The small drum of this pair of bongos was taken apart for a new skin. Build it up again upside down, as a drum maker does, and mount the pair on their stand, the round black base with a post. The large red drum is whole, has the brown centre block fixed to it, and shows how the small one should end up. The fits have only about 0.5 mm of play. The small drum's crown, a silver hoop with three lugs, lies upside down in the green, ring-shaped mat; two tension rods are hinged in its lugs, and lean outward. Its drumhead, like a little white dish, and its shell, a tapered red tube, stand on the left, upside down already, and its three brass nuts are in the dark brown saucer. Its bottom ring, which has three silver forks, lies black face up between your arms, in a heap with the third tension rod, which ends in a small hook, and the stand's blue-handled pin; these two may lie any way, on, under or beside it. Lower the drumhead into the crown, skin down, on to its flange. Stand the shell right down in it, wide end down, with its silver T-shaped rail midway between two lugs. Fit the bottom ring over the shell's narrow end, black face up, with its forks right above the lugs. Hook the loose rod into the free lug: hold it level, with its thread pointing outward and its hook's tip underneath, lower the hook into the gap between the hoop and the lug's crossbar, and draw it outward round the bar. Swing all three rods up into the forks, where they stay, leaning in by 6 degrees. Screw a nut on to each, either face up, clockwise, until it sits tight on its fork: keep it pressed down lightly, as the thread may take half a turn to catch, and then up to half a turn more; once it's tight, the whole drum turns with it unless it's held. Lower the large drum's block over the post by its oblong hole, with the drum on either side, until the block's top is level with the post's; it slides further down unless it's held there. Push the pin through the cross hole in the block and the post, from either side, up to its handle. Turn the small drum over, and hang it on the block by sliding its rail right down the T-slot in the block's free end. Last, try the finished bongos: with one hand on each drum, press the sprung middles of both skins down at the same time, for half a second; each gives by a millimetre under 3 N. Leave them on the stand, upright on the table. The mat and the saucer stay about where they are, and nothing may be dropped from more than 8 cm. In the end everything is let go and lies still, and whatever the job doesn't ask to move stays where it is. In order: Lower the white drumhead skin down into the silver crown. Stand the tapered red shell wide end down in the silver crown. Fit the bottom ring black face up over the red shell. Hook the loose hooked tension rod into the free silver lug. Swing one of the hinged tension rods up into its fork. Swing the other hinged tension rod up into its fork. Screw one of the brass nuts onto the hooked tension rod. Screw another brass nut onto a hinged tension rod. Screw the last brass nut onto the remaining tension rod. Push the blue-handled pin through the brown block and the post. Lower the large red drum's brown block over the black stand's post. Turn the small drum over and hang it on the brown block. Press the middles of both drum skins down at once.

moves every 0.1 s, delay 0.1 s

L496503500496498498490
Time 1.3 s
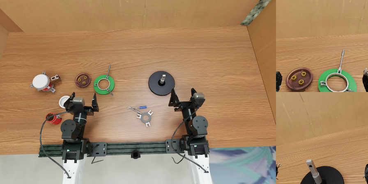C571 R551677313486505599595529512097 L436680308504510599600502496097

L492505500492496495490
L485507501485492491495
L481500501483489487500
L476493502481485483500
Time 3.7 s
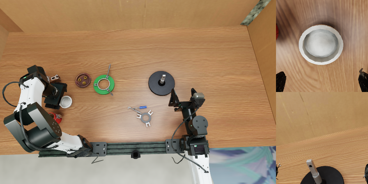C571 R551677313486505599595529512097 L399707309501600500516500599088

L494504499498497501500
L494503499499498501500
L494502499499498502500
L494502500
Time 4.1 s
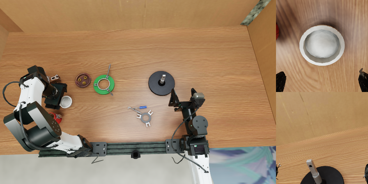C571 R551677313486505599595529512097 L398708308502600499515501599088

L496501500
L497501500
L498499501
hold
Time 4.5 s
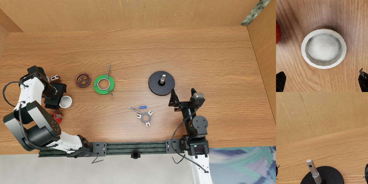C571 R551677313486505599595529512097 L398708308500600498514502599088

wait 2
L498513502
L495527502
L498532498
L502531491496500497500
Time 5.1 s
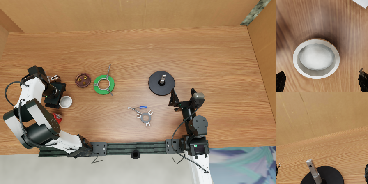C571 R551677313486505599595529512097 L395714310499600501513499599088

L503522493497501498500
L503517494
L504510494
L504506494
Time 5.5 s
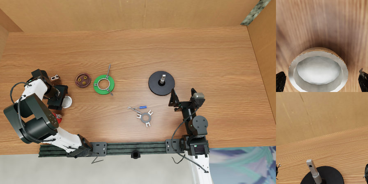C571 R551677313486505599595529512097 L395720310499600500513500599088

L504504495
L504504495
L504504495
L503503496
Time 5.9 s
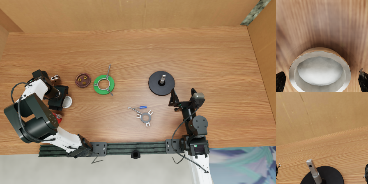C571 R551677313486505599595529512097 L396720309500600499513501599088

L502501498
hold
hold
hold
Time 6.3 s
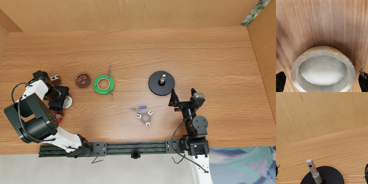C571 R551677313486505599595529512097 L396721308500600498513502599088

L500500501500500500460
L500500500500500500460
L500500500500500500460
L500500500500500500460
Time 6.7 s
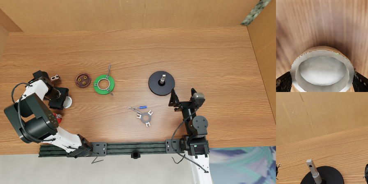C571 R551677313486505599595529512097 L396721308500600498514502599072

L500500501500500500460
L497484505503500501490
L494468510505500503490
L497451513506501503490
L498436519508503504490
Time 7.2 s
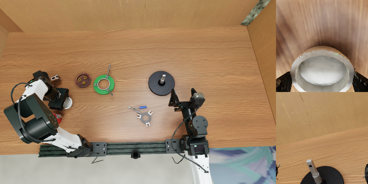C571 R551677313486505599595529512097 L397717307502600495514504599072

L518440529508511504490
L539451536507519504490
L558471537502525501490
L562483534499526500490
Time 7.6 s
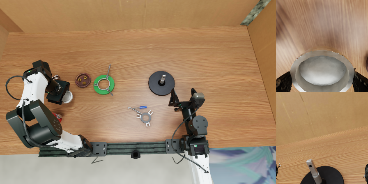C571 R551677313486505599595529512097 L408704314500600496532503595072

L562488533498525500490
L563493532497525500490
L563490533498526499490
L564486537500526499490
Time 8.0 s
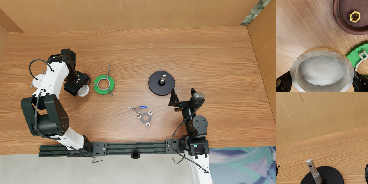C571 R551677313486505599595529512097 L429703323500599489559509580072

L559494537501524499490
L554505535502522499490
L535519522501514499490
L519527513502508499490
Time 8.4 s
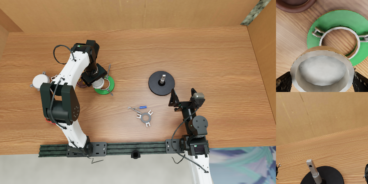C571 R551677313486505599595529512097 L447706332497599488577510563072

L508524508502503499490
L503523499
L502516497
L502508498
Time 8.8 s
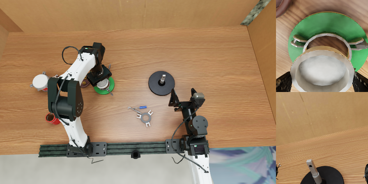C571 R551677313486505599595529512097 L448713334498599490578508562072

L502502499
L502501500
L503501500
L503501500
L502501499
L502500499
L502500499
L502500500
hold
L502500500
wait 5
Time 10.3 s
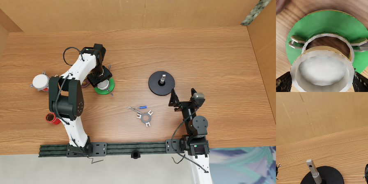C571 R551677313486505599595529512097 L448714334498599489578508561072

L499503501
L498505503499500499490
L498508503
L498509505
L499505508500500499490
L499502508
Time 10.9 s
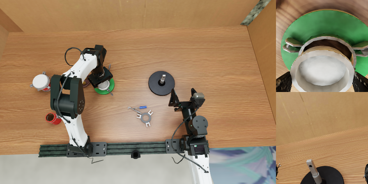C571 R551677313486505599595529512097 L449717334498599487579509561072

L499504509504499499490
L498507508507499499490
L498510506508499499490
L497508498506498499490
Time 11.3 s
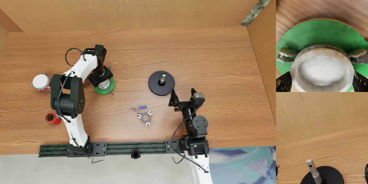C571 R551677313486505599595529512097 L449720336499600492579506561072

L497502498504498499490
L497501498
L497501498
L497501498
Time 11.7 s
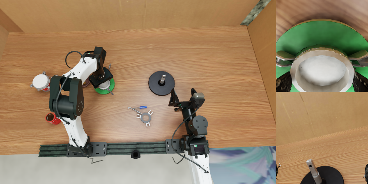C571 R551677313486505599595529512097 L449720336499600496579503561072

L497501498
L497501498
L497501498
L497501498
L498501498
L498501498
L498501498
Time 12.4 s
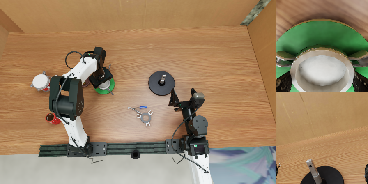C571 R551677313486505599595529512097 L449720336499600496579503561072

L498501498
L498501498
L498501498
L498501498
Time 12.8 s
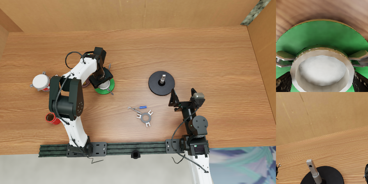C571 R551677313486505599595529512097 L449720336500600497579502561072

L498501498500499500517
L498501498500499500517
L499500498499500500515
L500496504
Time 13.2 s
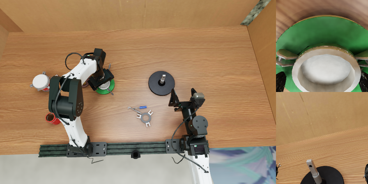C571 R551677313486505599595529512097 L448721335500600496579503561088

L500496505
L500496506
L501484510503500500500
L502471514504500500500
L501455513505500500500
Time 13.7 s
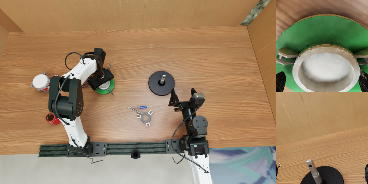C571 R551677313486505599595529512097 L448719335500600495579503561088

L500443511505500500500
L483447491505507499500
L465455476506513499500
L448468460505520499500
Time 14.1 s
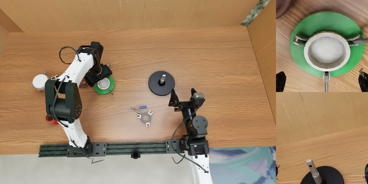C571 R551677313486505599595529512097 L444705333501600496580502560088

L443480451502526500500
L443487449501530500480
L443488448501533500480
L444487448501535501490
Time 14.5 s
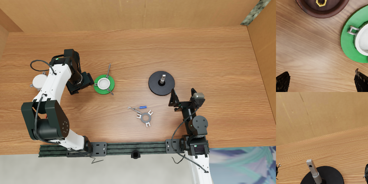C571 R551677313486505599595529512097 L424700317502600497589500545069

L445488448502536501500
L445488449502537501500
L445489448501537501500
L449491452501536501500
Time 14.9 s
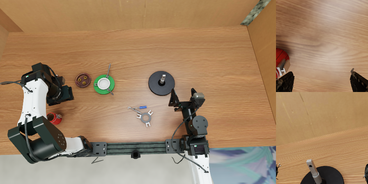C571 R551677313486505599595529512097 L403696300502600499597498522069

L453492455500536502500
L462498462500533502500
L467502469501530502500
L481510481500523502500
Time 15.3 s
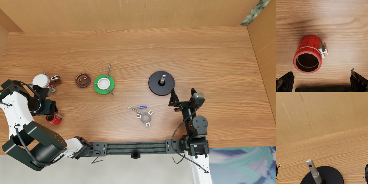C571 R551677313486505599595529512097 L388695287502600500600498499069

L493517490500517502500
L502515495499511500500
L503509495498507499500
L502504497499504500500
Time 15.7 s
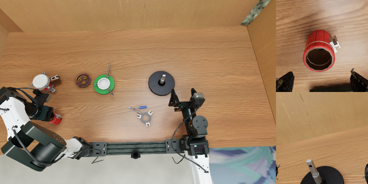C571 R551677313486505599595529512097 L386698285501600500599499487069

L502504497499503500500
L502504497499503500500
L502503497499503500500
L501502497
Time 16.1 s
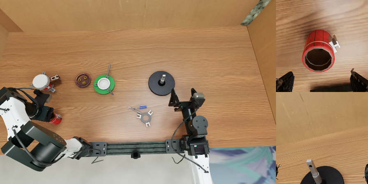C571 R551677313486505599595529512097 L387699284501600500599499486069

hold
hold
hold
hold
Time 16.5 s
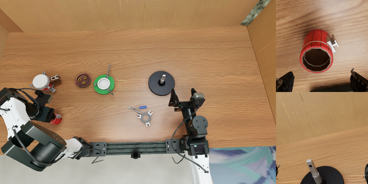C571 R551677313486505599595529512097 L387700284501600499599499484069

hold
L496511501
L493522502500499501500
L496526500
L499526498497499497500
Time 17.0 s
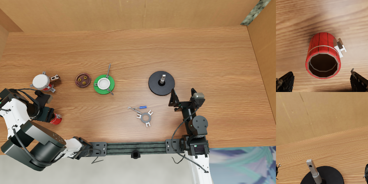C571 R551677313486505599595529512097 L384704285498600501599502484069

L501519498498499497500
L501515499
L502510499
L502507499
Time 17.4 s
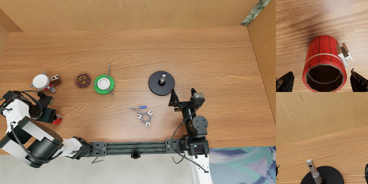C571 R551677313486505599595529512097 L384709285499600500599501485069

L501505499
L501504500
L501504500
L501503500
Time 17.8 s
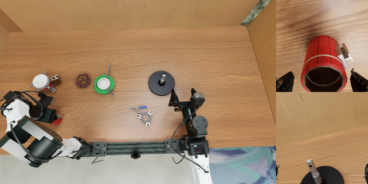C571 R551677313486505599595529512097 L385710284500600500599500485069

hold
hold
hold
L500500500500500500460
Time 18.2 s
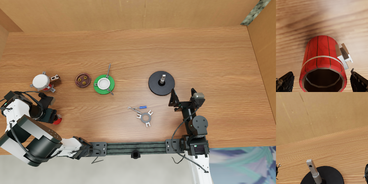C571 R551677313486505599595529512097 L385710284501600499599499485069

L500500500500500500460
L500499500500500500460
L500499500500500500460
L500499500500500500460
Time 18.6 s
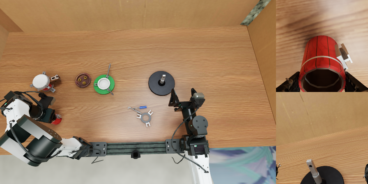C571 R551677313486505599595529512097 L385710284501600499599499485051

L496483503502500502490
L492467506503500505490
L495449512504501506490
L497436518506503508490
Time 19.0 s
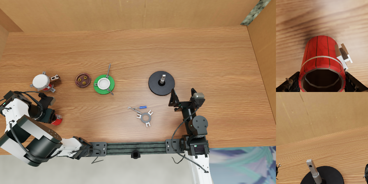C571 R551677313486505599595529512097 L385705284503600497599497485051

L519446532505505507490
L539462545504506505490
L555481549501505501490
L558491547498501500490
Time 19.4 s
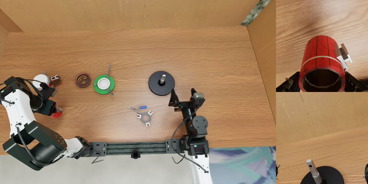C571 R551677313486505599595529512097 L397694295500600497596500473051

L558493546498499500490
L557494546497498500490
L558491548499499501490
L559488552500499501490
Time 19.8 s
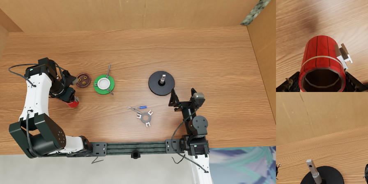C571 R551677313486505599595529512097 L417694309500600491594497465051

L560487553500500501490
L560487553500500500490
L557491549501500500490
L555494546501501500490
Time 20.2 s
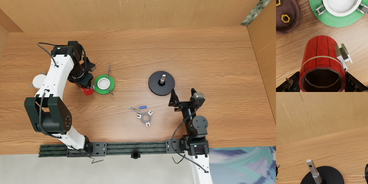C571 R551677313486505599595529512097 L436692327497599488591497459051

L542506534
L531518526503499498490
L517522514502498498490
L510520507501498498490
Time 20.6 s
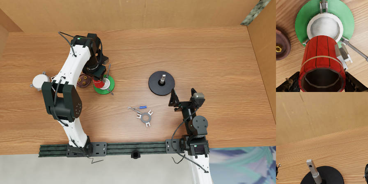C571 R551677313486505599595529512097 L446698336497599489591498458051

L508514498
L507508496
L507503497
L508502498
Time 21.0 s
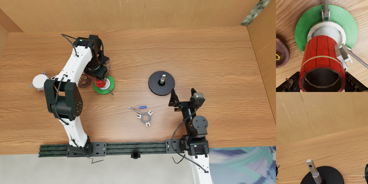C571 R551677313486505599595529512097 L446700336497599489591498459051

L508502498
L508502498
L506502499
L504501499
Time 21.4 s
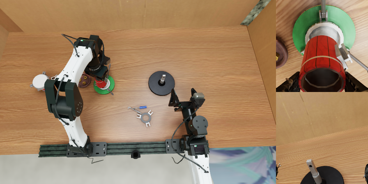C571 R551677313486505599595529512097 L447701336498599489591497459051

L502501500
hold
hold
hold
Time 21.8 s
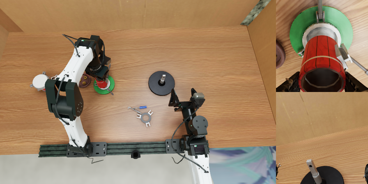C571 R551677313486505599595529512097 L448701336498599488591497459051

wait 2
L500504501500499500490
L501508502500498500490
L502511502
L502512500498498501490
L501508501
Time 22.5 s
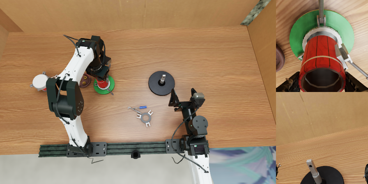C571 R551677313486505599595529512097 L448704337498599488592497461051

L501505503
L500501504
L500498504
L500498504
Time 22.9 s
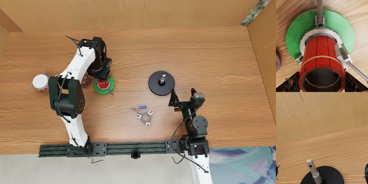C571 R551677313486505599595529512097 L448705337498599486592496461051

L500498504
L500498504
L500498504
L500498504
L500498504
L500498503
L499498502
L499498502
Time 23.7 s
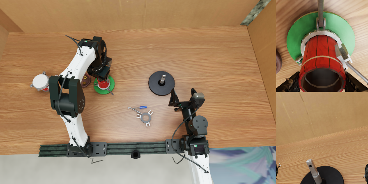C571 R551677313486505599595529512097 L449706337498599487592496462051

L499498501
L499498501
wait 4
L495501498502499499490
L491502496504497499490
L491505491505498499490
L492503490507498499490
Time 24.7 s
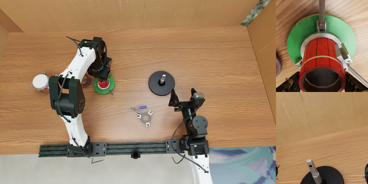C571 R551677313486505599595529512097 L448708338499599490592497462051

L496502493507499499490
L500504497506500499490
L500504498503500499490
L500503498
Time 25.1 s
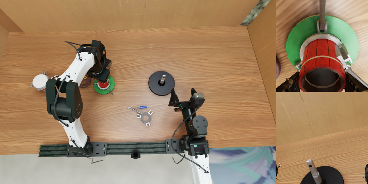C571 R551677313486505599595529512097 L448709337500600496592499462051

L499503497
L498503497
L498503497
L498503497
L499503498
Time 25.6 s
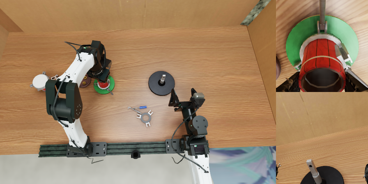C571 R551677313486505599595529512097 L448709337500600497592499462051

L499503498
L499503498
L499502498
L499502498
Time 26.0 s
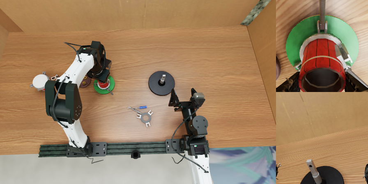C571 R551677313486505599595529512097 L448709337500600498592499462051

L499502498
L499502498
L500502499
L500502499
L500502499
L499502499
L500502499
R503501499496501499500 L500502499499500500516
R506503499491503498500 L500502499499500500516
R510500498485505497500 L500488502501500500514
